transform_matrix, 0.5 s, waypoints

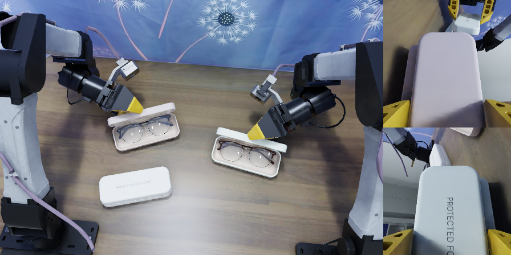R 249 -109 69, -45 84 -29, 45 -7 -89, 64. L 288 162 71, -26 -92 -29, -40 -17 90, 63. Camera -118 -4 709, 50 5 -86, 10 -100 0
right matrix: 0.774 0.446 -0.449 0.249 0.531 -0.073 0.844 -0.109 0.344 -0.892 -0.293 0.069; gripper: 0.064
left matrix: 0.879 -0.396 -0.265 0.288 -0.354 -0.171 -0.920 0.162 0.319 0.902 -0.290 0.071; gripper: 0.063

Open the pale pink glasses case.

right gripper: 0.053
left matrix: 0.882 -0.397 -0.253 0.292 -0.338 -0.161 -0.927 0.162 0.327 0.904 -0.276 0.070; gripper: 0.056
